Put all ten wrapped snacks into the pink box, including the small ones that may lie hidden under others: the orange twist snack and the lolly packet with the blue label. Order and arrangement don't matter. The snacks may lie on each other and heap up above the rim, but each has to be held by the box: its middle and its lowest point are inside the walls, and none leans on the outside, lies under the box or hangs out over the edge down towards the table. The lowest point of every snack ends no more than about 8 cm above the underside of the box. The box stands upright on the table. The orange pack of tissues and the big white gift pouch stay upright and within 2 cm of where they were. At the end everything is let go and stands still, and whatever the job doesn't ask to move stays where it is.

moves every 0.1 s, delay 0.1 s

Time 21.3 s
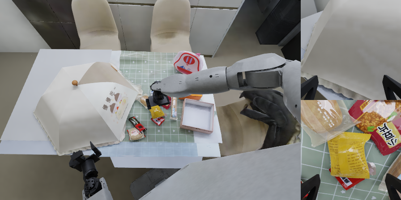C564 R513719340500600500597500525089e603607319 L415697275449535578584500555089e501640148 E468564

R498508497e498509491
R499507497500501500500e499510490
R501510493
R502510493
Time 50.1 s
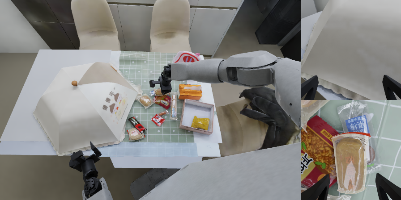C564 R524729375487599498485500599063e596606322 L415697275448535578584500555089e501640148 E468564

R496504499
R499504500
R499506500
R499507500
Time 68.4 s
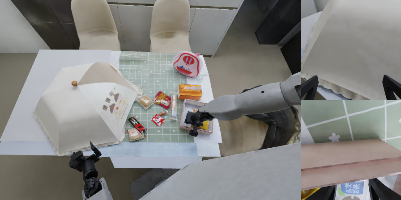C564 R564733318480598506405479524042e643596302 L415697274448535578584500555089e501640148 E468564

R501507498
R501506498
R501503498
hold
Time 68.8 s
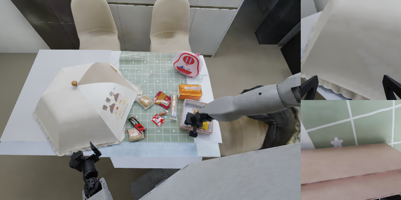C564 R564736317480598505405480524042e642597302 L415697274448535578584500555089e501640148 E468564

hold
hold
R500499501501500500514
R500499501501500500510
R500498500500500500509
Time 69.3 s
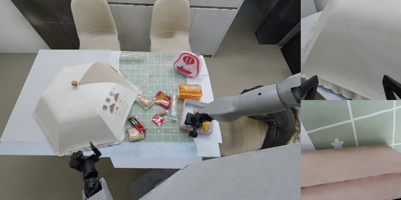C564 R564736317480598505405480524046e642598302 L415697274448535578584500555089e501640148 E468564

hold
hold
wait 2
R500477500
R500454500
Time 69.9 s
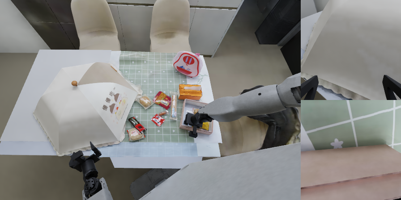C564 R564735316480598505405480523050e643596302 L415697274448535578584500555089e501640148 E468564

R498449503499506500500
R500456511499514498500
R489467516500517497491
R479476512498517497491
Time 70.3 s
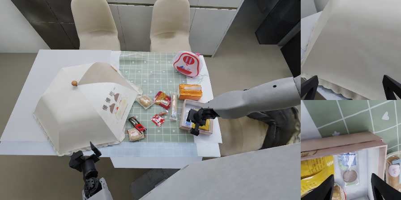C564 R565719317484599506408483536049e648588303 L415697274448535578584500555089e501640148 E468564

R467488511497517499495
R463495514498517499500
R462500514498517498500
R464502514497517498500
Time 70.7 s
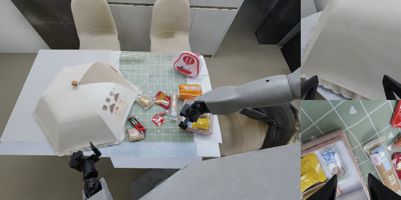C564 R554715321489599506420488559042e643593305 L415697274448535578584500555089e501640148 E468564

R464502515498517498500e474527500
R464501515498517498500e473527499
R464502512497517498500
R469506506495517497500
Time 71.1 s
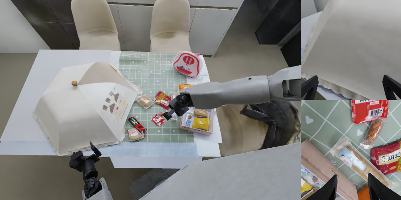C564 R539715330493600506437491578042e633603306 L415697274448535578584500555089e501640148 E468564

R468505509497516498500
R470503512499514499500
R476502509498511499500
R484505505498508499500
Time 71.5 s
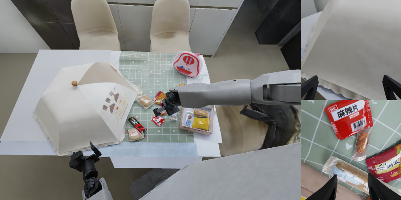C564 R530719332498600502455497589042e623611305 L415697274448535578584500555089e501640148 E468564

R490508504499506499500
R493508503499504500500
R494506502499503500500
R495504502500503500500e493508493
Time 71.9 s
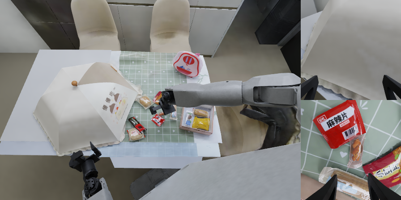C564 R527722334500600500463500593042e617615305 L415697274448535578584500555089e501640148 E468564

R494505501500503500500e493508493
R496507499499503499500
R498508496499503499500
R497504497
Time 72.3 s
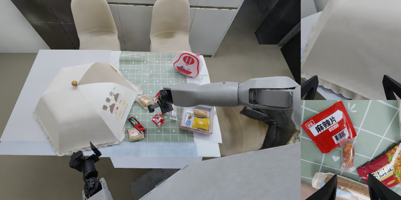C564 R524724336500600501467499594042e615617304 L415697274448535578584500555089e501640148 E468564

R499500498
hold
R500498501
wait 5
R500509500
R500516499500501500500
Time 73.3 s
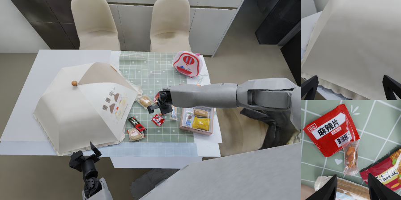C564 R524725335500600500468500595042e613619303 L415697274448535578584500555089e501640148 E468564

R500519497
R499516494
R499512496
R498509497499501500500
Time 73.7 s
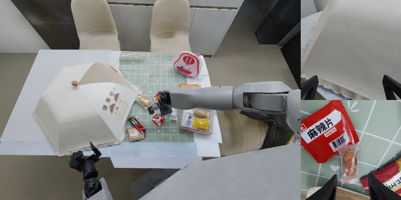C564 R524731336500600501469499595042e611621301 L415697274448535578584500555089e501640148 E468564

R499506498
R499506498
R499506499
R500507499
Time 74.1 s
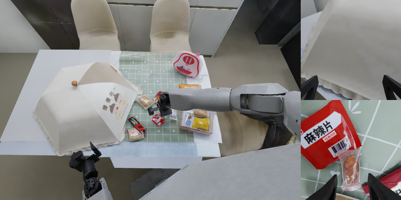C564 R524734335500600500470500595042e609622300 L415697274448535578584500555089e501640148 E468564

R500505497
R499503497
R499501498500499500460
R499500499500499500460e499502495
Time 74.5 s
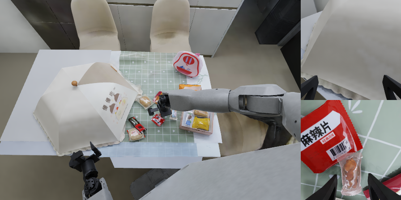C564 R524736335500600500470500595034e608623299 L415697274448535578584500555089e501640148 E468564

R499499500500500500474e500502495
R500501497500500500477
R500501496499499500477
R500499498499500500477
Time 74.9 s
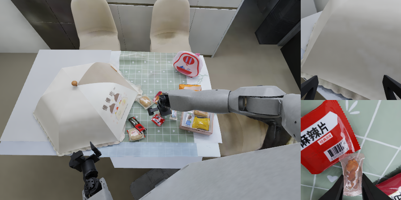C564 R524736336500600501470499595023e608624299 L415697274448535578584500555089e501640148 E468564

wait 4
R500478499
R500457500
R502445503502500503490
R512445511505502504490
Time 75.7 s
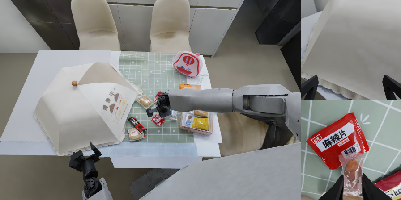C564 R522728331499600498469502595023e613621299 L415697274448535578584500555089e501640148 E468564

R527462514506503504490
R538480510505503503490
R541494501502502501490
R540498500502502501490e532488485
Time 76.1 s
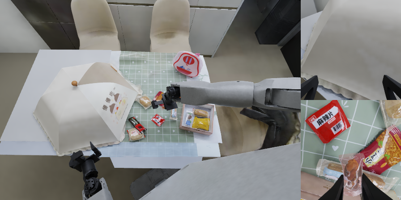C564 R531714337493600505473493596023e626613300 L415697274448535578584500555089e501640148 E468564

R538497507504502502490e530487484
R538498508505502502490
R540501501503502500490
R542501503503503498490
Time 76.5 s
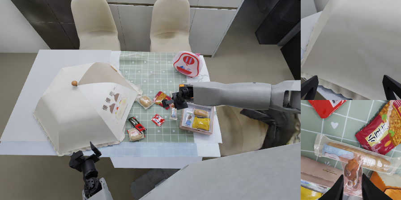C564 R544713339490599510476488596023e637609295 L415697274448535578584500555089e501640148 E468564

R538498508504503499490
R537498509504502499490
R539500508504502497490
R537502506504502497490
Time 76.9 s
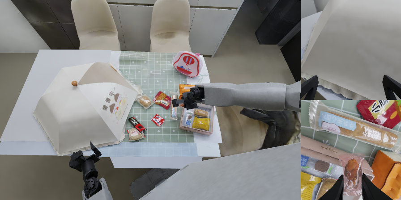C564 R559714342492598515479483596023e645603292 L415697274448535578584500555089e501640148 E468564

R528514505503502498490
R520524504502502498490
R516526505503502497490
R505515501
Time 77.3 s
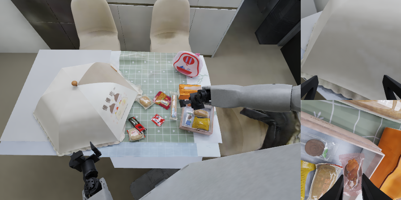C564 R571721344496598520481480596023e648602290 L415697274448535578584500555089e501640148 E468564

R499512499
R498512502
R500513505
R499510503
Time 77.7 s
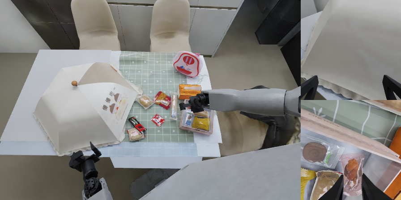C564 R572728342497598519481480596023e646606288 L415697274448535578584500555089e501640148 E468564

R498507503
R498505503e496507495
R499505504e496506495
R498504504
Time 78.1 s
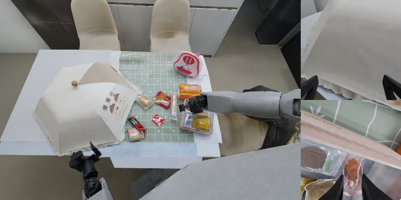C564 R571731343497598520481479596023e644609287 L415697274448535578584500555089e501640148 E468564

R500506500
R500505501
R499501503
R499498503
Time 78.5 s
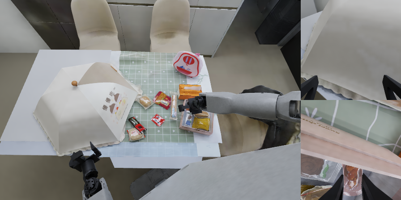C564 R571734343497598520481480596023e642611286 L415697274448535578584500555089e501640148 E468564

R499496504
R499496504
R499496504
R500497504
R500497503
R500498502
R500498501
R500498501
hold
R500499500500500500514
R500499500500500500510
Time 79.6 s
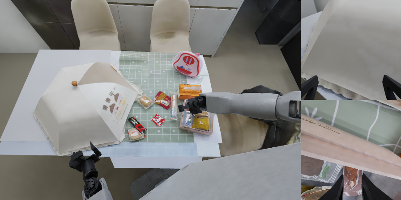C564 R571734343497598520481480596023e642611286 L415697274448535578584500555089e501640148 E468564

R500498500500500500508
hold
hold
hold
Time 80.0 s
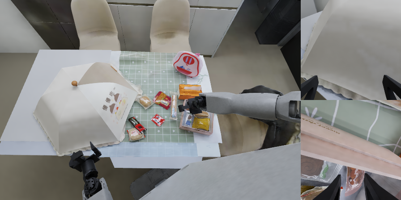C564 R571734343497598520481480596031e643610286 L415697274448535578584500555089e501640148 E468564

R500475500
R500452500
R488445500499506502526
R481451499499513502526
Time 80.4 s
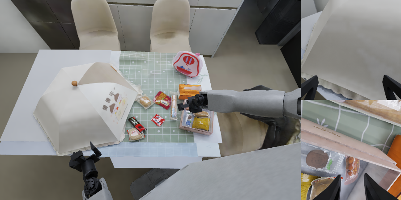C564 R568723343496598520483479596037e645607287 L415697274448535578584500555089e501640148 E468564

R470475490498513503514
R460496479496510504500
R459506478496510503500
R473503488498507502500
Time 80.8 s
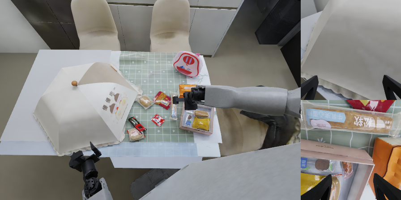C564 R558713341497598519500481598057e645608287 L415697274448535578584500555089e501640148 E468564

R473499494499507502500
R472500494498509504500
R478498497499506501500e487479543
R474494502500506500500e481475553
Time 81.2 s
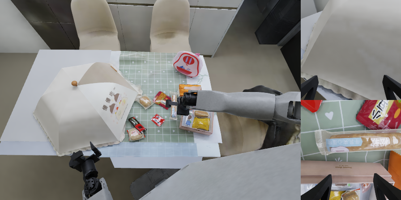C564 R548717334495599515512486598057e639613287 L415697274448535578584500555089e501640148 E468564

R481491509502506500500e484476546
R472491508501510500500e476481544
R462493504500512501500e469490539
R453495498499514502500e464499532
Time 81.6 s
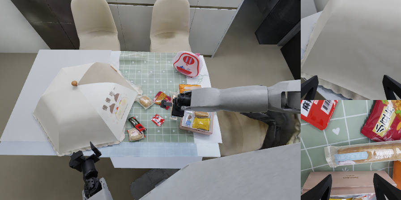C564 R541717333495599515517486598057e634610297 L415697274448535578584500555089e501640148 E468564

R460495500500512502500e469499526
R454494497499511503500e468508516
R454494498499511503500
R455496495499510503500
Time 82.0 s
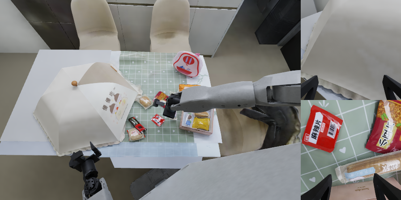C564 R528716332496599514533488593057e624611304 L415697274448535578584500555089e501640148 E468564

R473500490498506502500
R475502488498506502500
R469501491498509502500e476509502
R465502490498511502500e471509504
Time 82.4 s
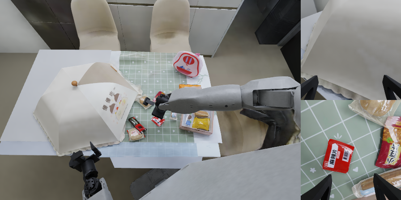C564 R515716330495599514545490589057e615617303 L415697274448535578584500555089e501640148 E468564

R472500490498506502500
R467494497500506503500
R465497495499509503500e473506503
R463501490498511503500e469506504
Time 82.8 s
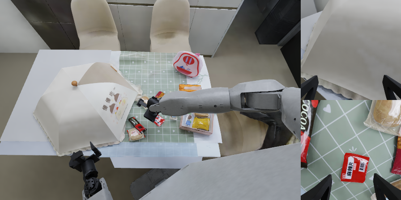C564 R504717326494599512555493583057e606621303 L415697274448535578584500555089e501640148 E468564

R474499494499506502500
R469496496499506503500
R466497494499509502500
R467500492498510502500e470503503
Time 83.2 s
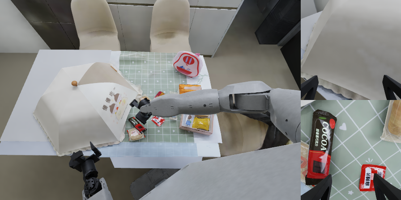C564 R493717324493599512564496576057e597624303 L415697274448535578584500555089e501640148 E468564

R472501488498506502500e475497509
R479504493499504502500
R481503504500505502500
R487507502500504501500
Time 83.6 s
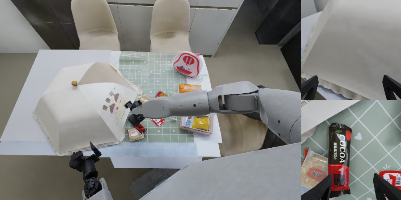C564 R484720320492599510572499570057e588625304 L415697274448535578584500555089e501640148 E468564

R490508497499503501500e487496505
R493506496499503501500e489494508
R491501500
R490499505501502501500
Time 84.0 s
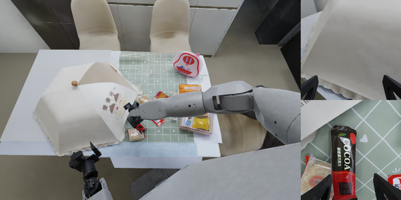C564 R482724319492599510574499567057e584625304 L415697274448535578584500555089e501640148 E468564

R491501501500502501500
R493503498499502501500
R494503498e492495505
R497501499e495494506
